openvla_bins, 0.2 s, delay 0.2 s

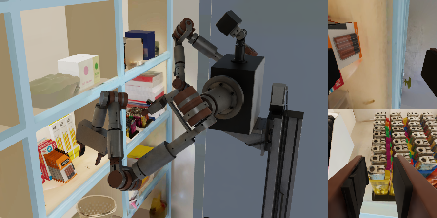R -108 20 2094, -79 46 41, 27 -33 90, 22. L -304 199 1526, -27 85 45, 87 42 -26, 72. Camera 830, 0 -94 -34

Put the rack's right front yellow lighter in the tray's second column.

128 118 125 128 128 128 53 128 128 128 128 128 128 254
